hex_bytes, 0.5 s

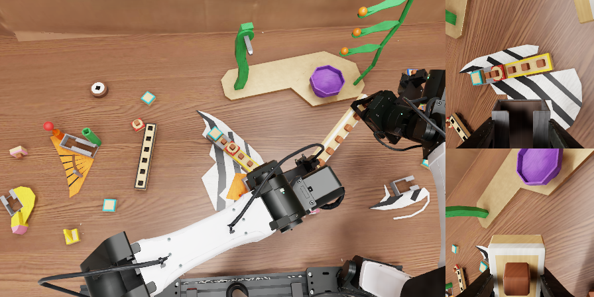R 300 656 331, -35 73 58, 71 62 -34, 31. L 93 701 190, -4 85 53, 47 48 -74, 38. Camera 888, 0 94 34, 100 0 0

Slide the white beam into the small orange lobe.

7D09AE9B55E670EBC7FFF7FA80D7EC7D87FD809FFF
